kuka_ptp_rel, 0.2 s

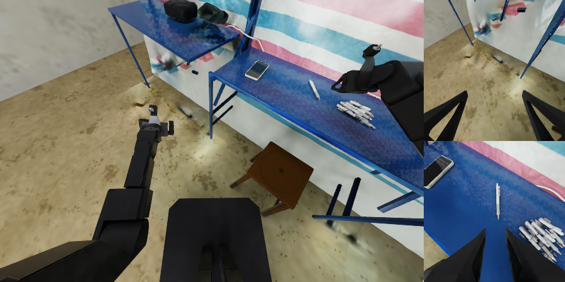R joints -33 54 23 -79 -56 -8 58, 648 -491 109, 64 -6 -77, -8 -100 1, 36. L joints 7 -8 0 85 0 0 -35, 611 271 -66, 83 9 -55, 1 -99 -14, 99. Torso joints 100. Base. Camera 218 24 451, 48 -1 -87, -1 -100 1

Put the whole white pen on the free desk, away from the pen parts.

R: PTP_REL {A1 0.25, A2 0.00, A3 -0.28, A4 -0.60, A5 0.00, A6 0.00, A7 0.00}
R: GRIP(36.2)
